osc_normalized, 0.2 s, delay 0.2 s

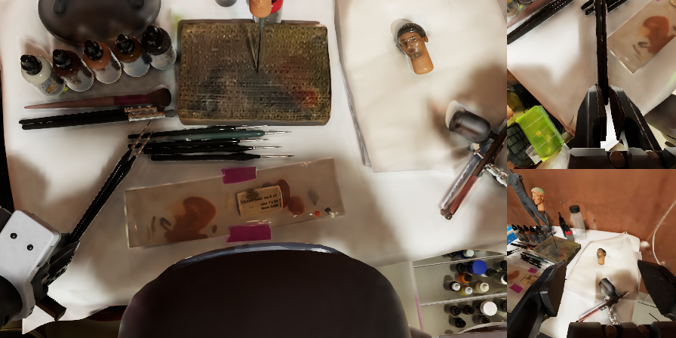R 170 -281 199, 88 39 -28, 38 -92 -8, 80. L 142 219 46, 48 -42 -77, -64 -77 2, 9. Camera 92 11 719, 16 -2 -99, -11 -99 0

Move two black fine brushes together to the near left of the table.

[0.000, 0.000, 0.000, 0.000, 0.000, 0.000, -1.00, -0.071, 0.063, -0.073, 0.003, -0.003, 0.345, 1.00]
